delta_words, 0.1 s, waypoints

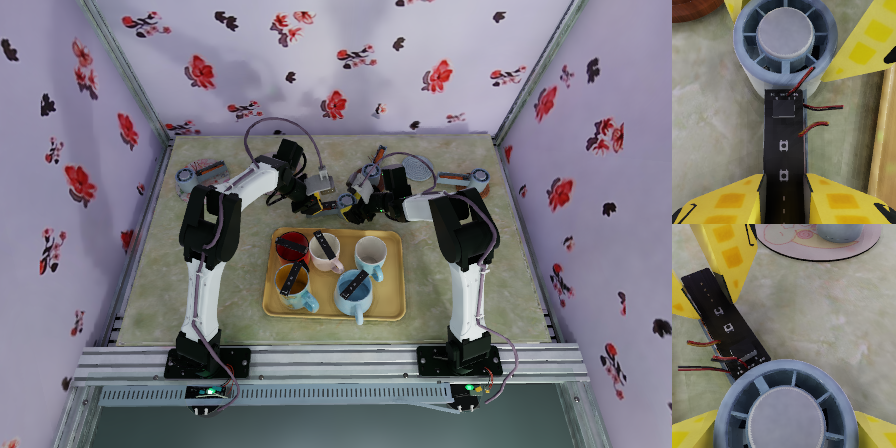R 43 916 612, -78 53 33, 40 1 92, 59. L -47 902 599, 56 82 10, 18 -1 -98, 19. Camera 960, 1 86 51, 100 -1 0

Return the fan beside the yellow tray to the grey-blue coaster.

R down 1 near 1 tipright 1 close 41 L left 1 down 4 near 2 tipaway 0 open 12
